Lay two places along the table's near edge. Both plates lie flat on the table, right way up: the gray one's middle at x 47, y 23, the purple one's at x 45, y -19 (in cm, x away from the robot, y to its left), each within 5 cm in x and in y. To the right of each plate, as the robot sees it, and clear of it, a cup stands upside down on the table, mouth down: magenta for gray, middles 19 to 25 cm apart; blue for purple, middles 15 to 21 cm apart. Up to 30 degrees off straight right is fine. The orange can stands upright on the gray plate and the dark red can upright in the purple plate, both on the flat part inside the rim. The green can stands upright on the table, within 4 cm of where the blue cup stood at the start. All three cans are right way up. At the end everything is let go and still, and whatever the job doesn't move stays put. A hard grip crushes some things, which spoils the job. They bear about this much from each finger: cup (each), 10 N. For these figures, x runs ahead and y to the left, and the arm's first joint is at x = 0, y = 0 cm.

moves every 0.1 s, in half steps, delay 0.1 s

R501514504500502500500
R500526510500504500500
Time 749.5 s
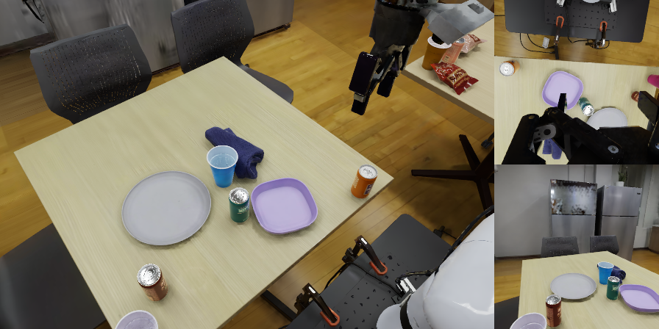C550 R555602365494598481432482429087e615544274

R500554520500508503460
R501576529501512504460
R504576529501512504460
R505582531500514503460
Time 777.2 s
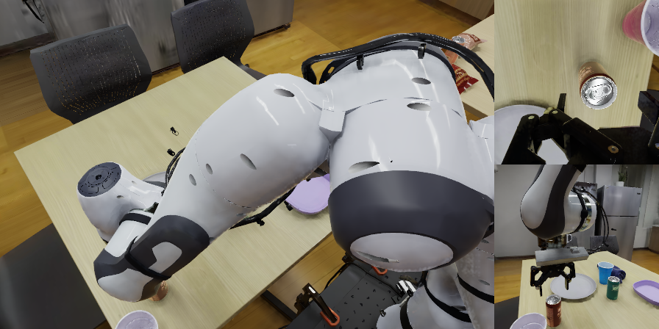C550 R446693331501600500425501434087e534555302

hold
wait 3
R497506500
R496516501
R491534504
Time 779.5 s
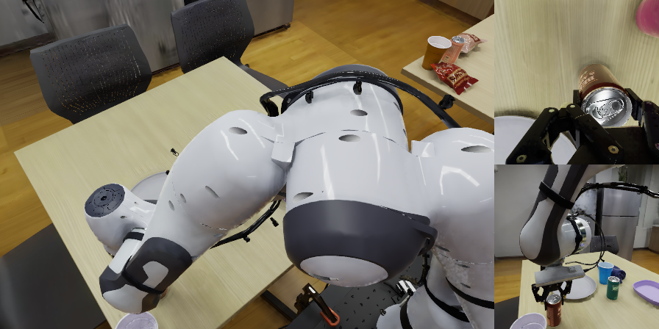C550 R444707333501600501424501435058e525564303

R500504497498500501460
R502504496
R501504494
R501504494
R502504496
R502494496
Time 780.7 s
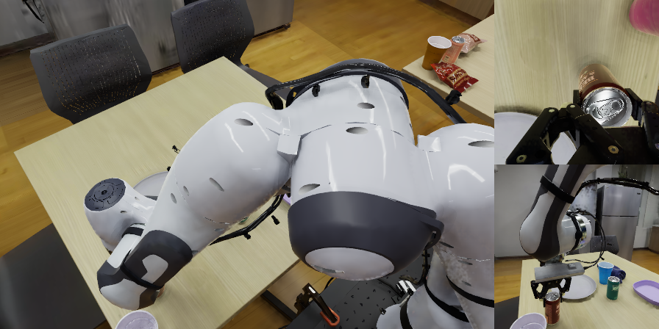C550 R444703333499600500424499435058e528561304

R580434528
R575448524
R566458519
R555464514
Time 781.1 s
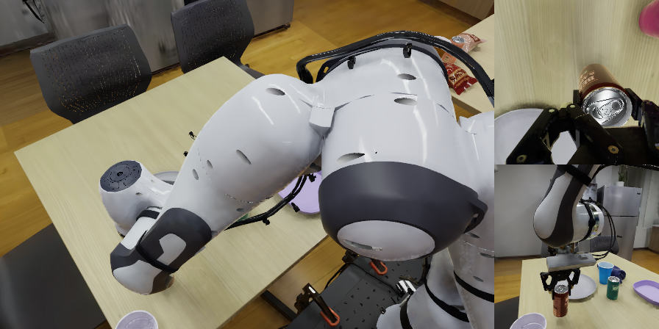C550 R452698337499600499424499435058e534556305

R547468513
R539468513
R535468514
R533468515
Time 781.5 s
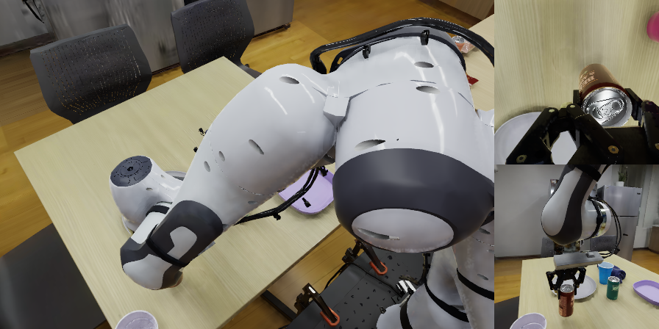C550 R456697337500600498424499435058e536553305

R532468516
R528470514
R521472512
R517474510
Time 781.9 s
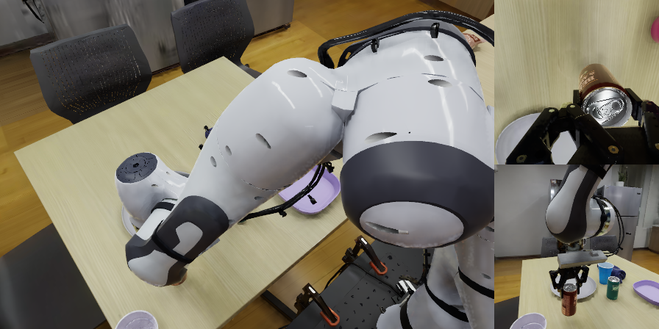C550 R458696338501600498424499435058e537552305

R514476509
R514476509
R514476509
R513478508
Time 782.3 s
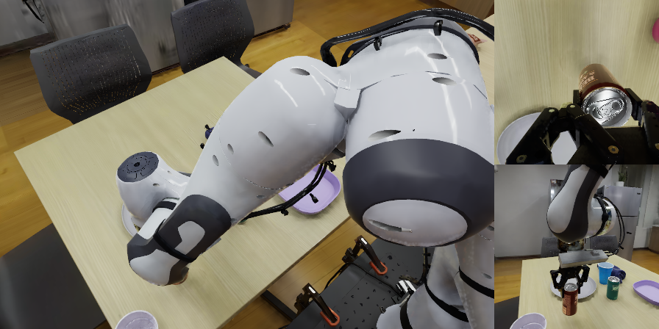C550 R459695339501600499425500434058e538552305

R510482503
R506490498
R502496496
R499502496
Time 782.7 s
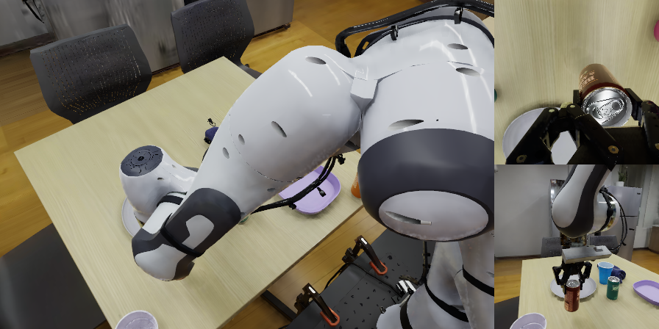C550 R460692340500600500425500434058e541550305

R499504498
R498504501
R500504503
R500504503
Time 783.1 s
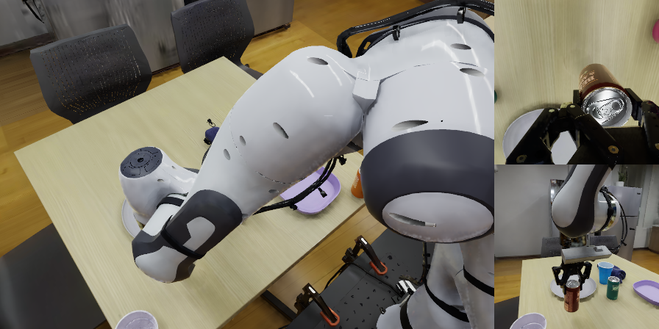C550 R460692339500600500425500434058e541550305

R498504501
R498504501
R496504501
R496504501
R496504501
R494502502
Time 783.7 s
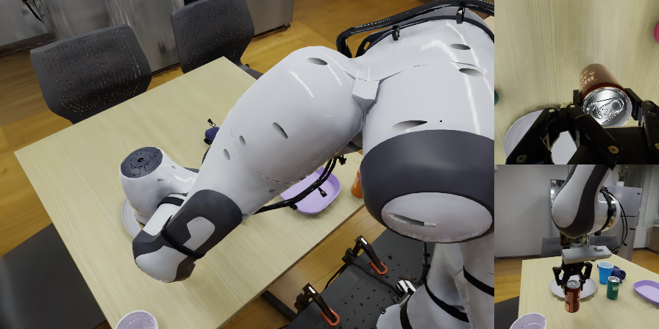C550 R461693339501600500424500435058e541550305

R494500502
R494500502
hold
hold
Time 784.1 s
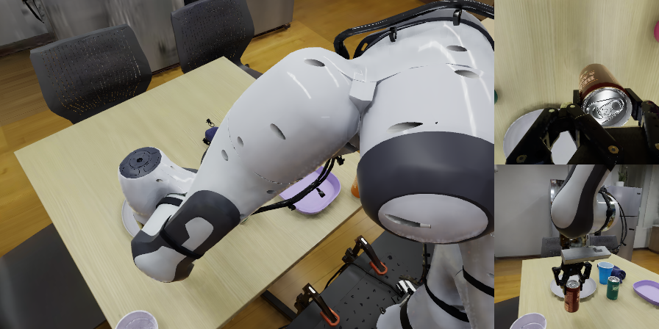C550 R460693340501600500424501435058e540550305

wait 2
R514496505
R527494510
R554486522
R578480532
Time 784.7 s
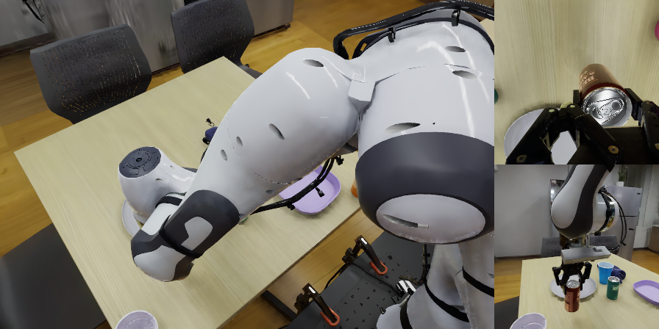C550 R461693341501600500424501435058e541550305

R585474532
R593468531
R596464529499496506490
R597464528499496506490
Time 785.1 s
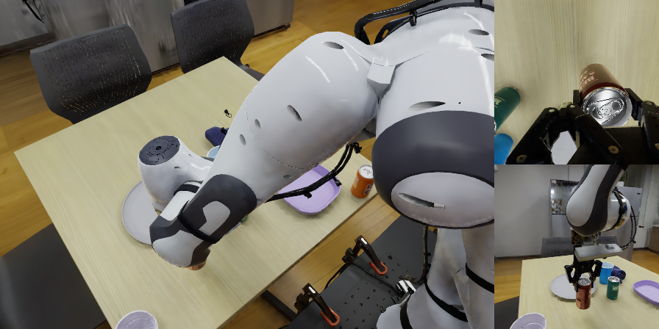C550 R472691347504600500423503436058e546547307

R600466528500500507490
R602468527499504508490
R599470526499506508490
R602474527499510508490
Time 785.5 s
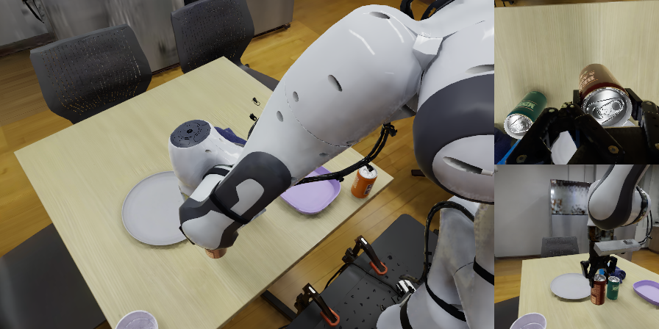C550 R485688353504600500421503439058e555543309

R600478528500514507490
R596480526500516507490
R595484527502520509490
R592486527502522509490
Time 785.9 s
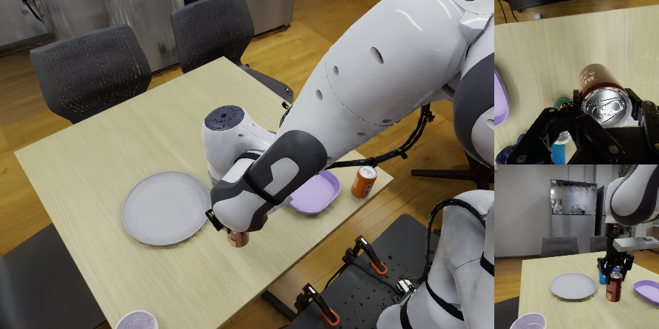C550 R499686360505600500416504446058e564540311

R590488528502522509490
R585490534500524510490
R578490542500524510490
R572492547502524509490
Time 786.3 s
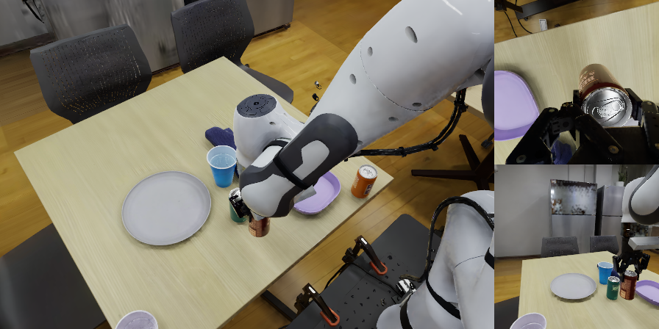C550 R512686367504600499410503457058e570538312

R565494554503522508490
R559496561503522508490
R556496563502522506490
R554502567502520506490
